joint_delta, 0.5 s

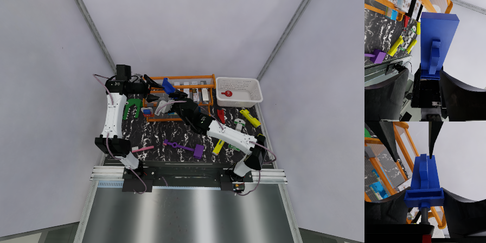R joints 60 93 88 0 24 -57, 335 78 386, 81 58 -10, 37 -37 85, 58. L joints -1 96 113 -66 48 -60, 354 154 386, 44 -74 -51, 41 -34 85, 63. Camera -152 17 975, 49 2 -87, 3 -100 -1

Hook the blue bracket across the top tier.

R498491503502497503459 L499511507459490503501
